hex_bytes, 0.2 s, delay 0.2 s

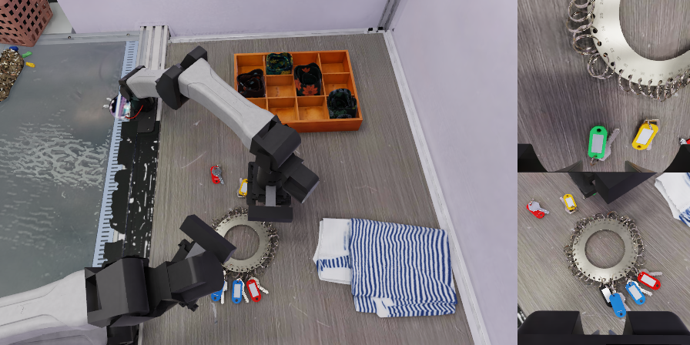R -122 705 121, 28 86 43, 79 5 -61, 10. L 18 785 382, -6 100 3, -100 -7 3, 47. Camera 832, 0 89 45, 100 0 0

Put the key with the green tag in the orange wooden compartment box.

7F97EF80C80A7FF807D7E7F98008598168048335F3
